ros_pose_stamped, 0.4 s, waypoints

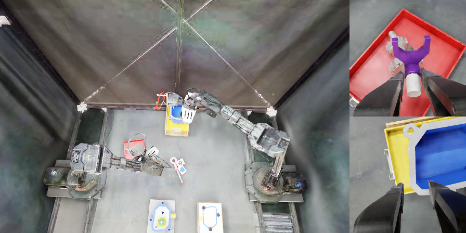R 285 -24 219, 6 35 -94, 99 -17 1, 24. L 128 205 67, 52 57 -63, 75 -66 2, 16. Camera -167 16 1135, 44 0 -90, 2 -100 1
right_pose: {position: {x: 0.2852, y: -0.0242, z: 0.2187}, orientation: {x: -0.751, y: -0.636, z: -0.139, w: 0.113}}
right_gripper: {position: 0.0237}
left_pose: {position: {x: 0.1280, y: 0.2049, z: 0.0671}, orientation: {x: -0.823, y: -0.375, z: -0.393, w: 0.168}}
left_gripper: {position: 0.0157}

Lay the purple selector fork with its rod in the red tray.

right_pose: {position: {x: 0.2852, y: -0.0242, z: 0.2185}, orientation: {x: -0.751, y: -0.636, z: -0.138, w: 0.113}}
right_gripper: {position: 0.0238}
left_pose: {position: {x: 0.1276, y: 0.2077, z: 0.0634}, orientation: {x: -0.820, y: -0.379, z: -0.393, w: 0.175}}
left_gripper: {position: 0.0000}
